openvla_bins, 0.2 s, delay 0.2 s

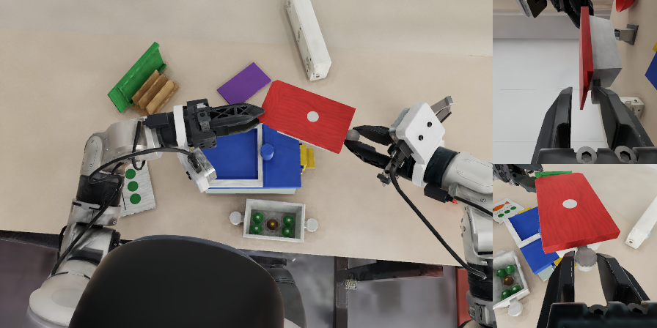R 153 -37 569, -72 -35 60, 58 -78 24, 20. L 13 -67 564, 98 -17 6, -1 30 95, 23. Camera 682, 0 -30 -95

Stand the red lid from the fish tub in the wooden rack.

128 128 128 128 128 128 0 132 127 128 128 128 128 76
